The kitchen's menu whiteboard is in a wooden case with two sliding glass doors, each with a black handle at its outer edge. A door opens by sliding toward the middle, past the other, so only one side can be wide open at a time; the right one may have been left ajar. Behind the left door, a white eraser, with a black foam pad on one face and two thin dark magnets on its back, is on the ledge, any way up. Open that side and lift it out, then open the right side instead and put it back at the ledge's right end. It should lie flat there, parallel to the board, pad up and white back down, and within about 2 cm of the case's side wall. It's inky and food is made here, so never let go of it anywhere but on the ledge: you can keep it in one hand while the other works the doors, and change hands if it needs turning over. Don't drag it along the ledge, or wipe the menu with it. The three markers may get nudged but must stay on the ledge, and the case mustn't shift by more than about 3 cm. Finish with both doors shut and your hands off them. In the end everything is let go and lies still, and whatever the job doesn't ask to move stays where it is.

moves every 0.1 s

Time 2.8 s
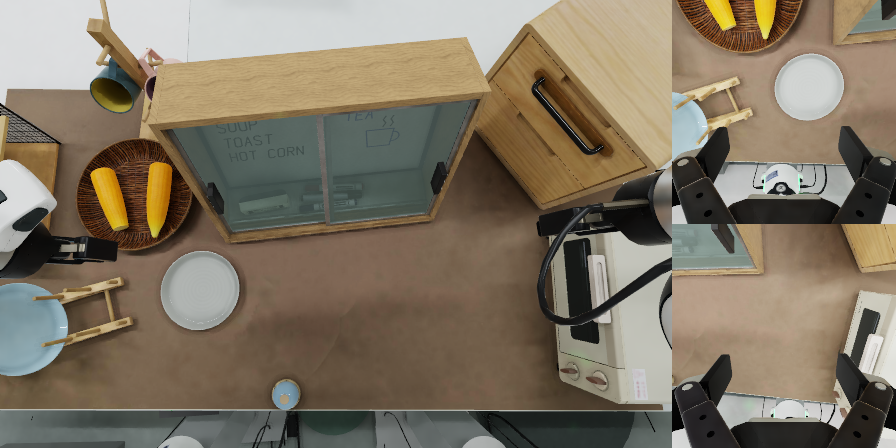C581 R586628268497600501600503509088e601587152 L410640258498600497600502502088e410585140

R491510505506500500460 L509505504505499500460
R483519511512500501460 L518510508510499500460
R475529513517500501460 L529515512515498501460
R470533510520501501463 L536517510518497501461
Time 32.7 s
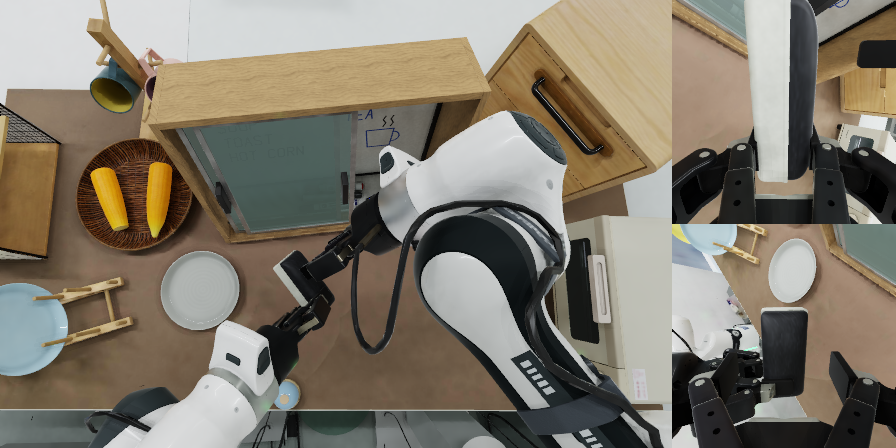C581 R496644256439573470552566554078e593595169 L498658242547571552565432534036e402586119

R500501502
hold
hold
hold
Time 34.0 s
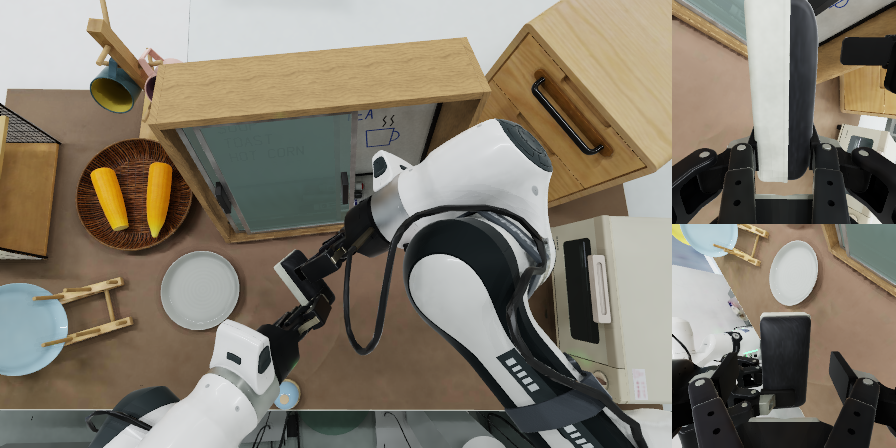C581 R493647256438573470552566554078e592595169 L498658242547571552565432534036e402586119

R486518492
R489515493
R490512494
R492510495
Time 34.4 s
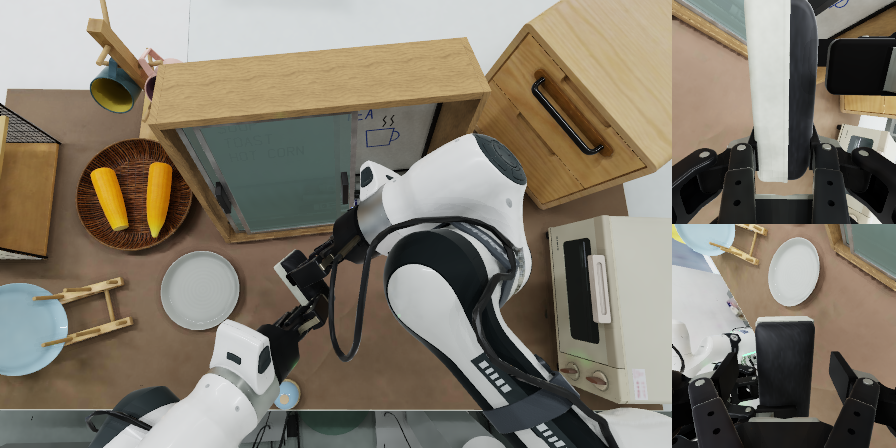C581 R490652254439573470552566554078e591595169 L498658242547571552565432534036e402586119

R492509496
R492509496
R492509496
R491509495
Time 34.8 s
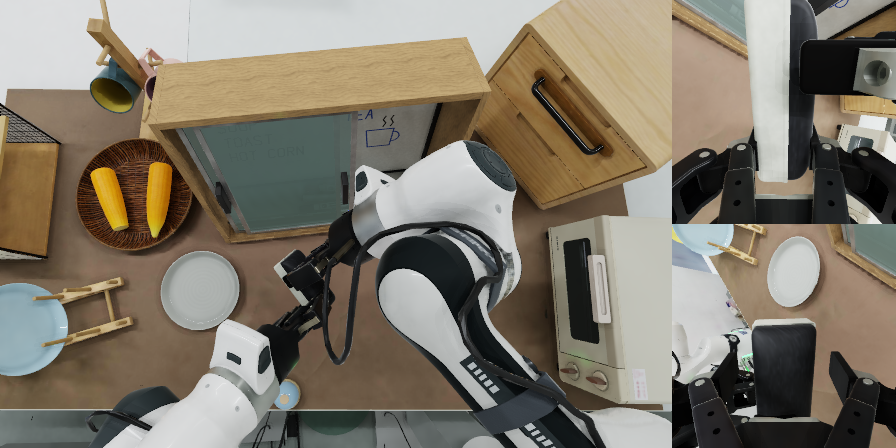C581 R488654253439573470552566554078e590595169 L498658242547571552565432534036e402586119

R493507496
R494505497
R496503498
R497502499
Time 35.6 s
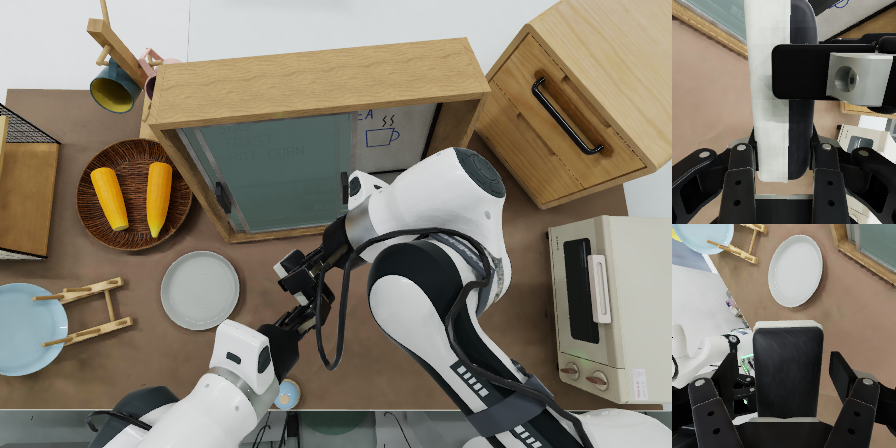C581 R486655252439573470552566554078e590595169 L498658242547571552565432534036e402586119

R501500502
hold
hold
hold
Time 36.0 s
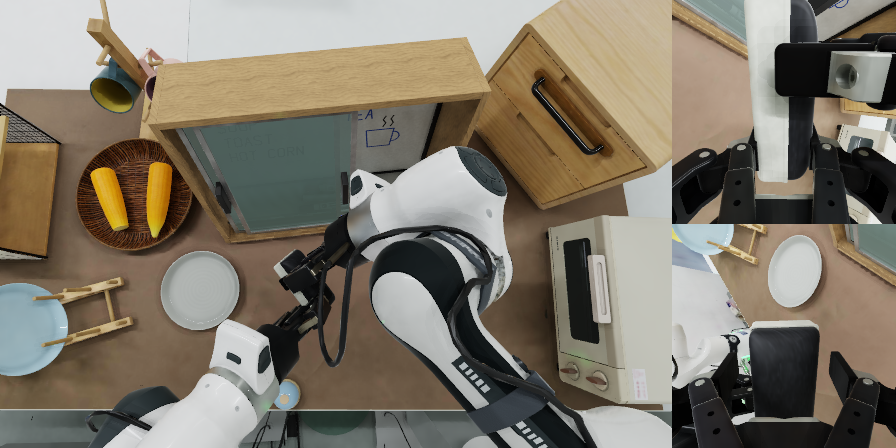C581 R487655252438573470552566554078e590595169 L498658242547571552565432534036e402586119

hold
hold
R499499500500500500460
R499499501500500500460
R500499501500500500460
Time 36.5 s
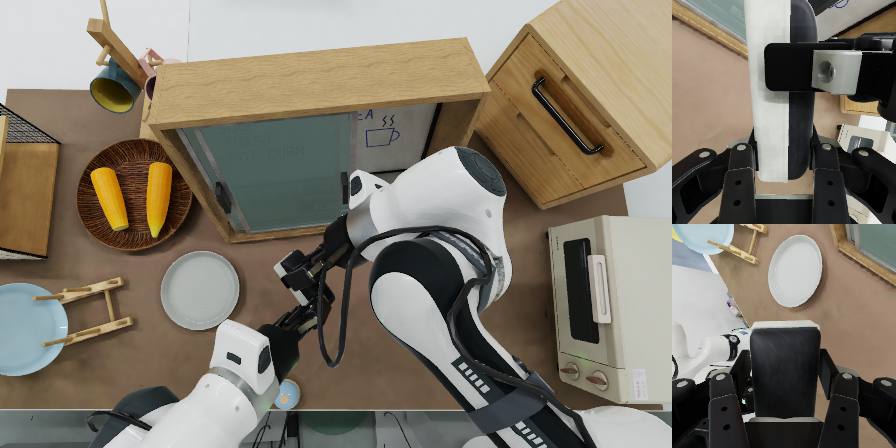C581 R487655252438573470552566554055e590595169 L498658242547571552565432534036e402586119

R500499501500501500460
R499499500500500500460
R499500500500500500460
R499500500500500500460
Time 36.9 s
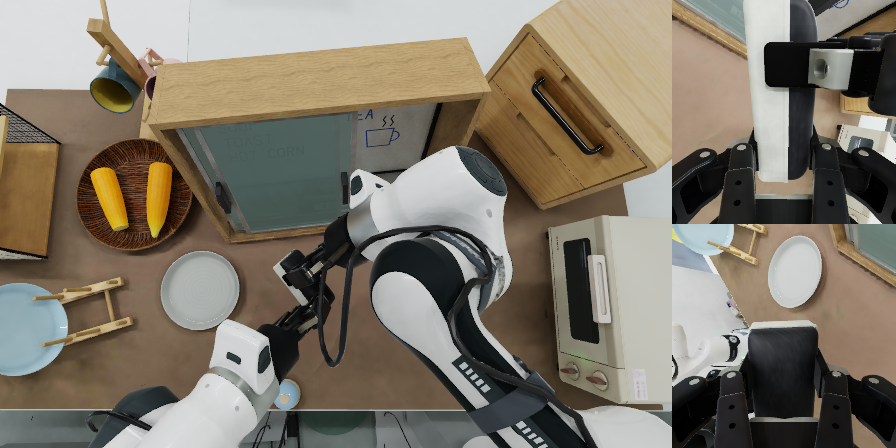C581 R487655252438573470552566554049e590595169 L498658242547571552565432534036e402586119

hold
hold
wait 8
L500500500500500500540
L500500500500500500540
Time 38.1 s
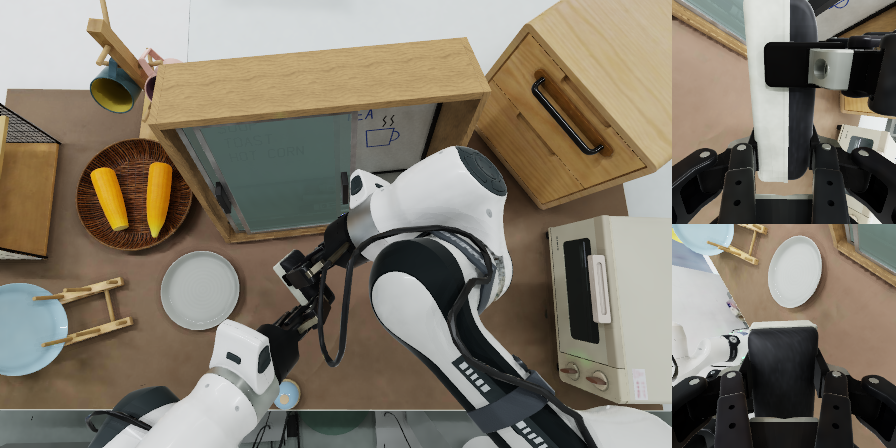C581 R487655252438573470552566554049e590595169 L498658242547571552565432534040e402586119

L500500500500500500540
L500500500500500500531
L499500500500500500519
L499500500500500500506
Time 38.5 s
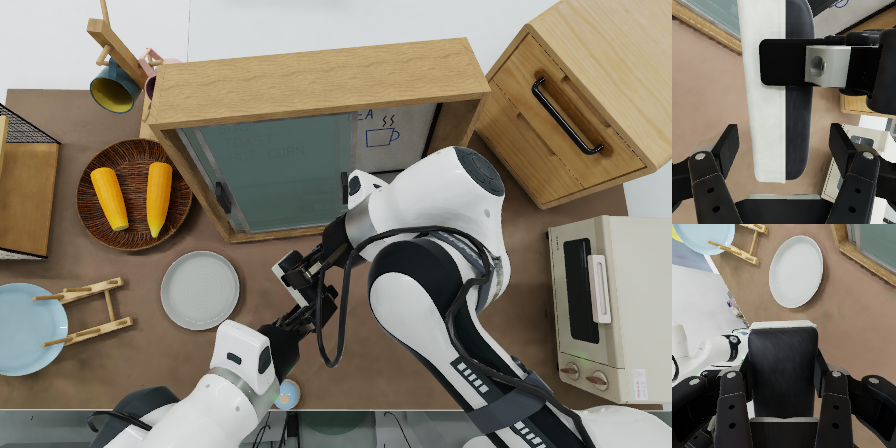C581 R486655252438573470552566554049e590595169 L499658242547571552565432534076e402586119

hold
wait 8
L492490492
L485479484
L477470478
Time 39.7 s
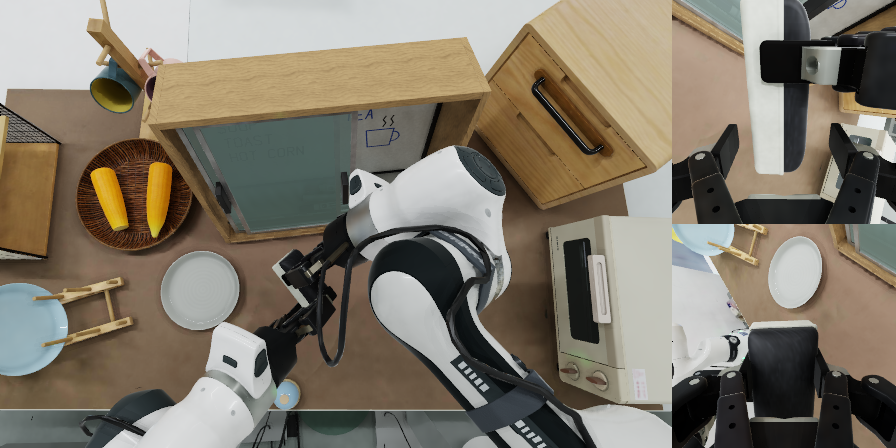C581 R486655252438573470552566554049e590595169 L497655241548571552565432534076e401586117

L471465473500500502500
L473473476
L468488492503502509500
L464503508504503516500
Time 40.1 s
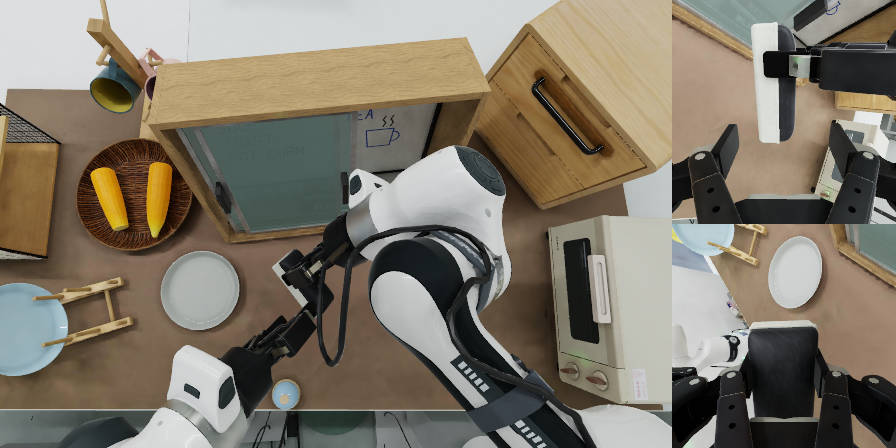C581 R486655252438573470552566554049e590595169 L490646237546572552567433533076e395589108

L469510515504503516500
L470514523504504518500
L472514529504505520500
L476513530504505519500
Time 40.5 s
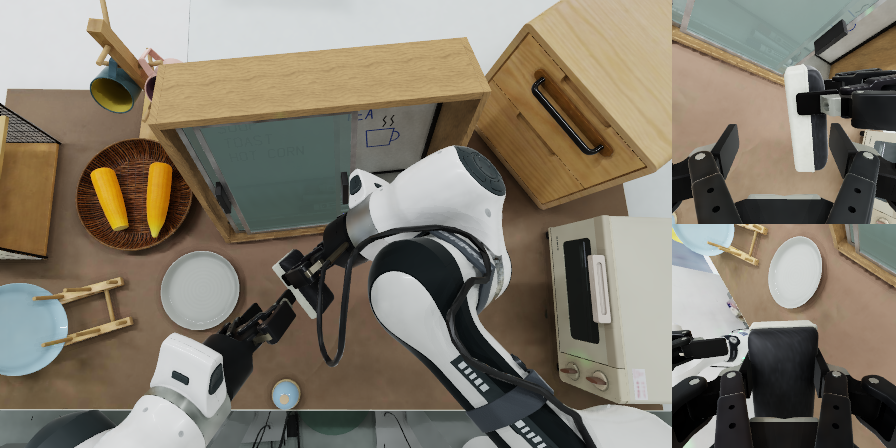C581 R486655252438573470552566554049e590595169 L480649242536576554577443528076e397589107

L475513534504505520500
L475514537504505521500
L478512534504504519500
R507503501502497498490 L477513536504504520460
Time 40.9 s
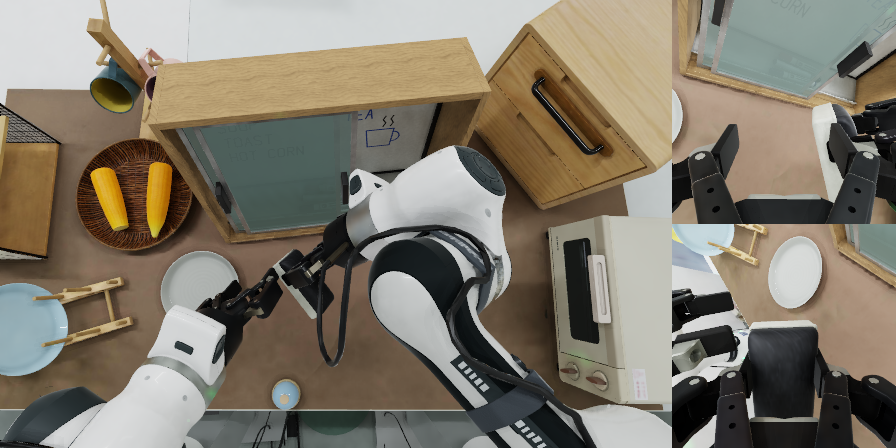C581 R486655252438573470552566554049e590595169 L471652251524579557587457523075e402587111

R514506503506495496490 L475513537504505521460
R517508504507493495490 L478512533503505519460
R523510506510490493490 L476512535503505519473
R528512507513487492490 L475513537503505520489
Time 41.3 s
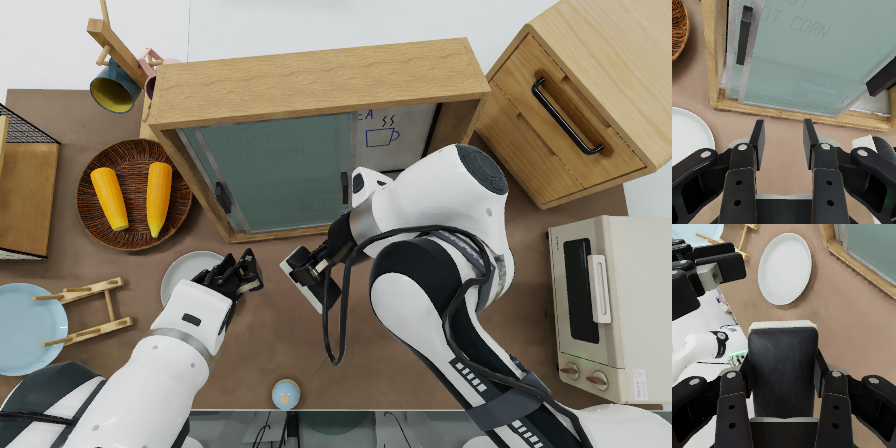C581 R490658254442577472552561560049e590595169 L463656260512580559594472519034e407586117

R528511506512487492490 L478511534503505519500
R529511505513486491490 L478513536503505519500
R531511505514485491490 L477514538503505519500
R530510504513486491490 L479514536503505518500
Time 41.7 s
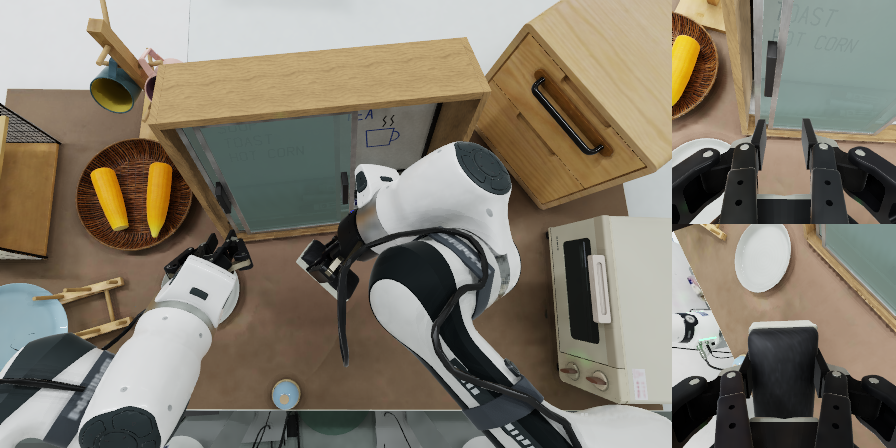C581 R497662257451584476549549572049e591595169 L454659269499579561598490515033e411585123

R533511504514485490490 L485520538503504514500
R536514504515483489490 L491527539503504509500
R531512502513486491490 L498524533502503505500
R533514502514485490490 L503517524
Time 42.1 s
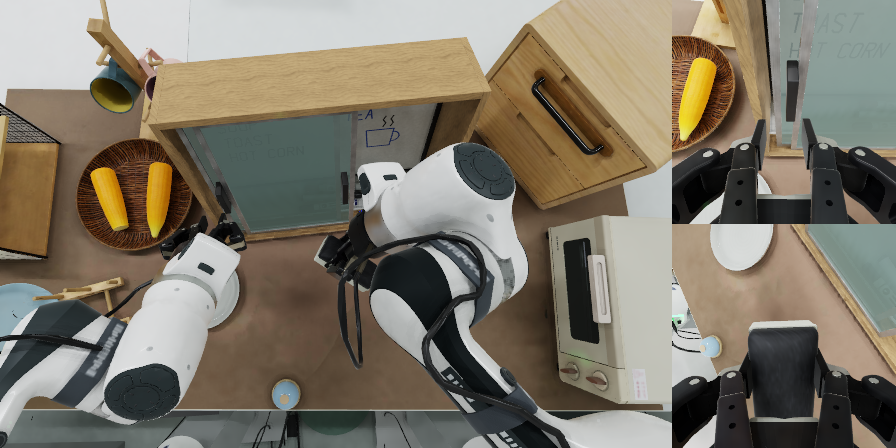C581 R505665260461590481542536583049e591594168 L449665277492578562599500512033e413585131

R536516505517484489490 L507508516
R540519507519482488490 L508502510
R543520507520481487490 L508499507
R544520507520480487490 L507500505
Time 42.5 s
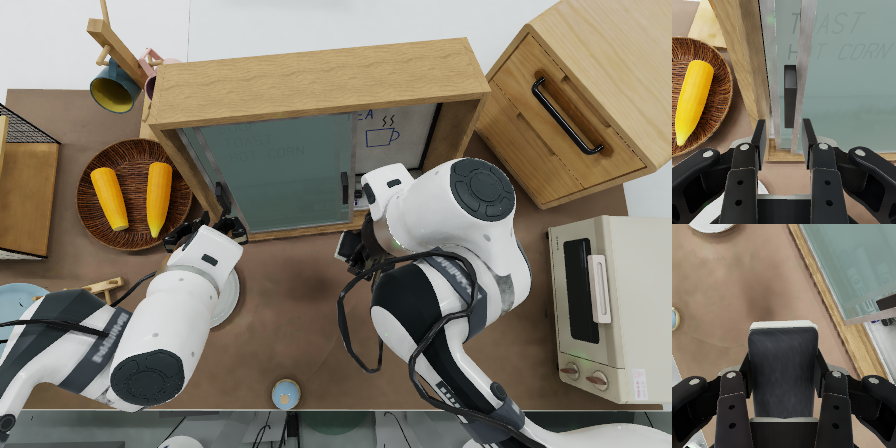C581 R514670263473596491532518593049e592592164 L449666279493578562599501511033e414585134

R544519506520480487490 L506501505
R545518506520480487490 L505502505
R545518506521480487490 L504502504
R546518505521480486490 L502501503
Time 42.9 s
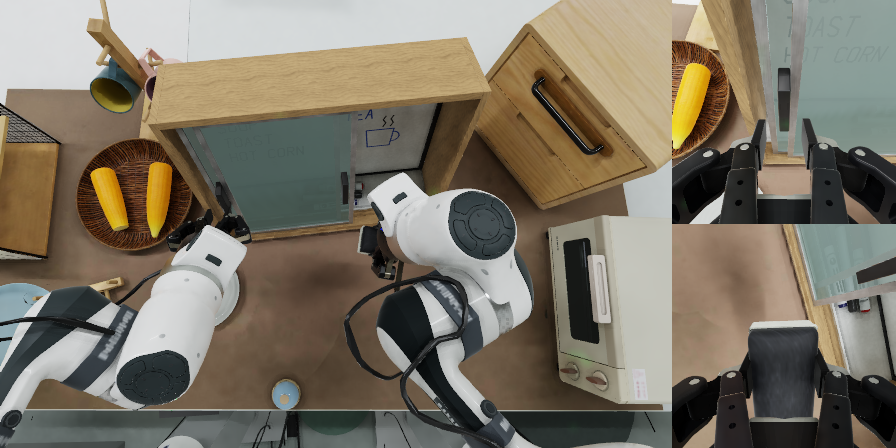C581 R525675268485599506516497599049e593590159 L451667280493577563599500511033e414585135

R546518505520480486490
R542522507518481487490
R537523509516484489490
R531523510513486490490
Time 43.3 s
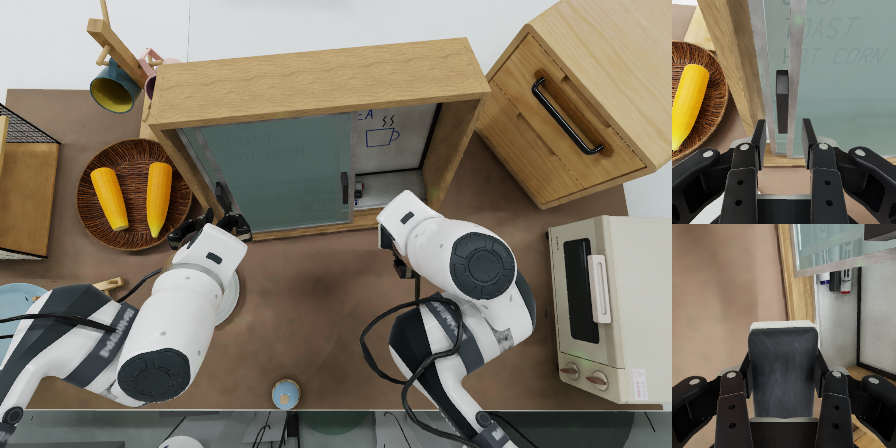C581 R535682272493598521500479598049e594588155 L451667281493577563599500511033e414585136

R523517506509489493490
R515514505506492495490
R509512506504494496490
R506512507503495497490
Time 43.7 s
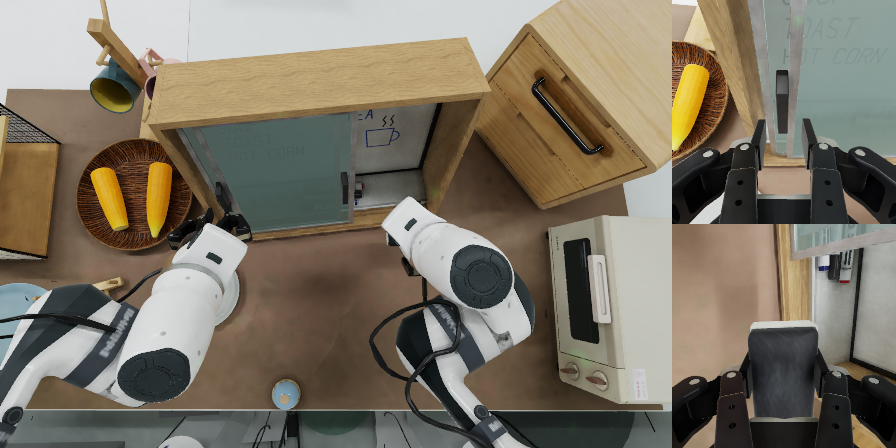C581 R539686274496597525495474597049e594588155 L451667281493577563599500511033e414585136

R504512508503495497490
R502513509502496498490
R502513509502496498490
R502512509502496498490
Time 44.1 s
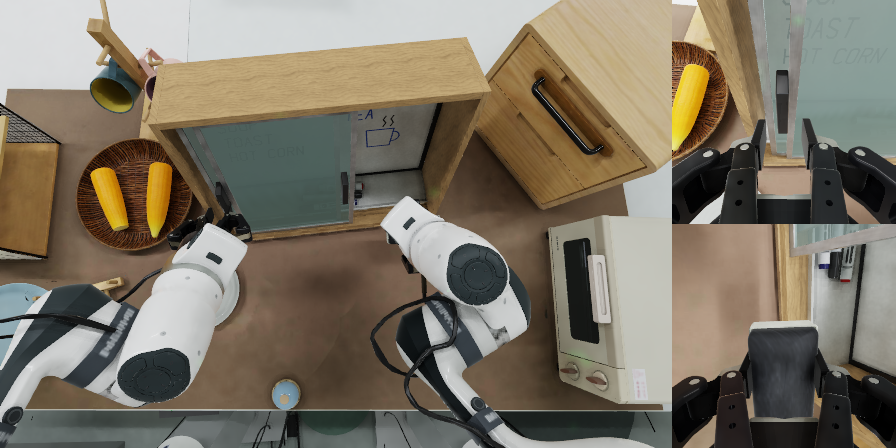C581 R539689275496596526493474596049e594589157 L451667281493577563599500511033e414585136

R502511509502497498490
R501509509502497498490
R501507507501497498490
R500504506501498499490
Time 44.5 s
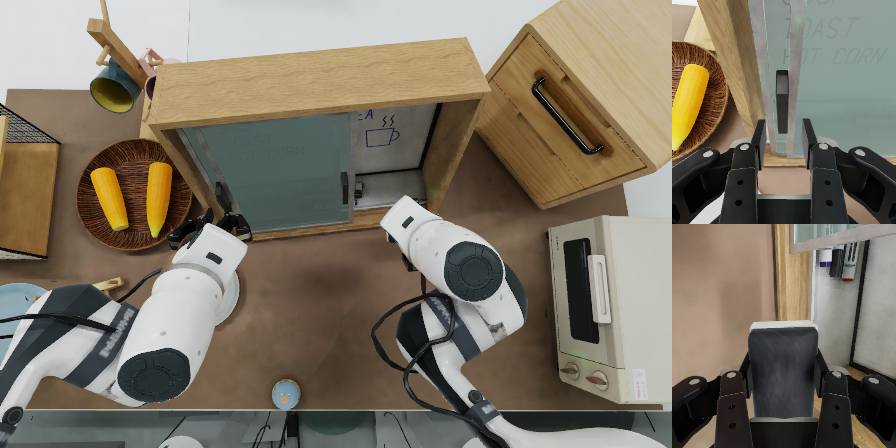C581 R540691276497596526492474596049e594590159 L451667281493577563599500511033e414585136

R500502506
R500501506502498499490
R500501506502498499490
R500501506501498499490
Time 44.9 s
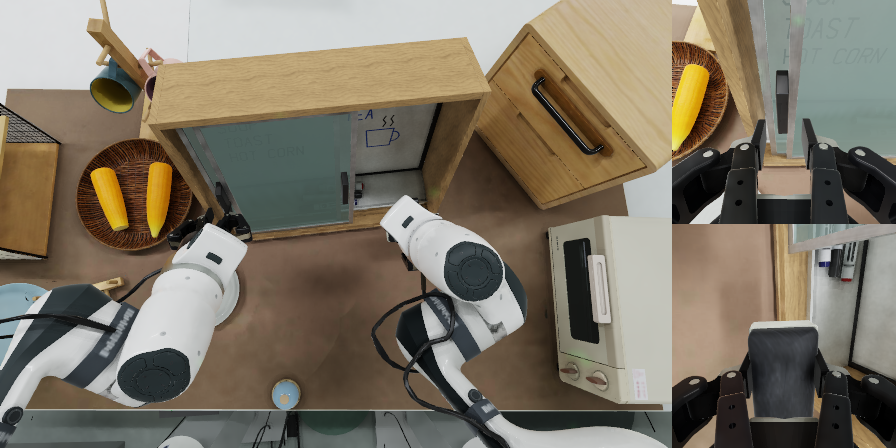C581 R540691277497596527492473596049e594590159 L451667281493577563599500511033e414585136

R500502504
R499501503
R499501502
hold
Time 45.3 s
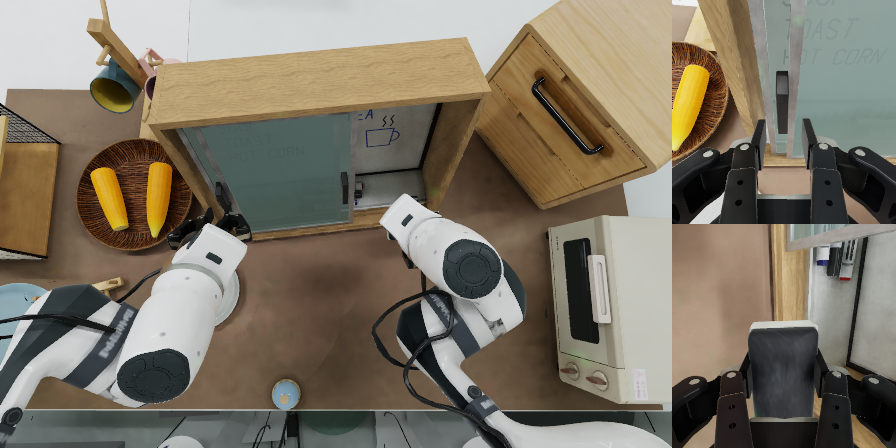C581 R540692278497596527491473596049e594590160 L451666281493577564599500511033e414585136

hold
hold
hold
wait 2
R499501513498499499490 L499509505
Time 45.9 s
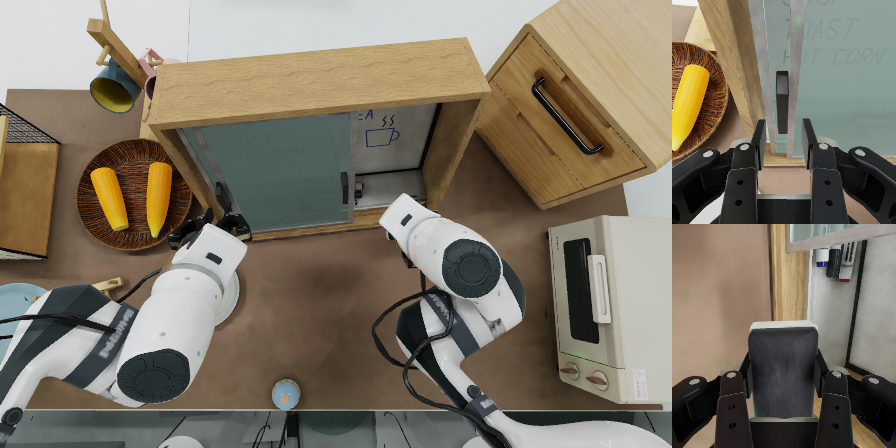C581 R540692278497596527490473596049e594591161 L451667281493577564599500511033e414585136

R497503526495499499490 L498516512
R496506539492500499490 L498523518
R495509548489500499490 L498528525
R495509538491500499490 L501522523
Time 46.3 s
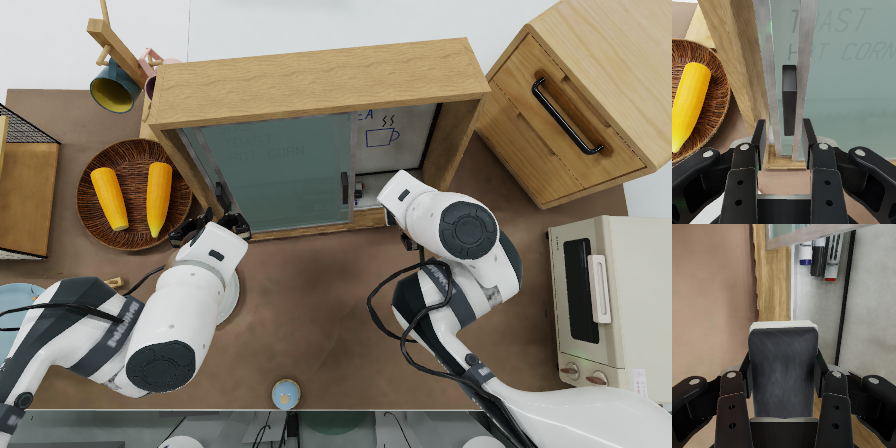C581 R540692285497597523490477597049e594594168 L449671282492577563599502511033e415585139

R494510540491500499490 L503514520
R493509541490500499490 L505505517
R494505532492500498490 L505500514
R492509533493500498490 L505499512
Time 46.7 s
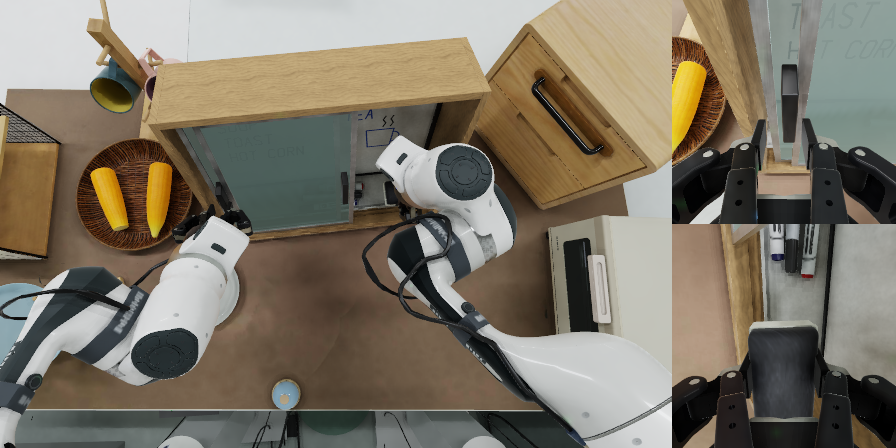C581 R540694298497599515490485598049e593603182 L449674284492577563599501511033e415585143

R490513532492500498490 L504499511
R490519524493500498490 L503501510
R492524518495500498490 L502502508
R495528509497499498490 L501502505
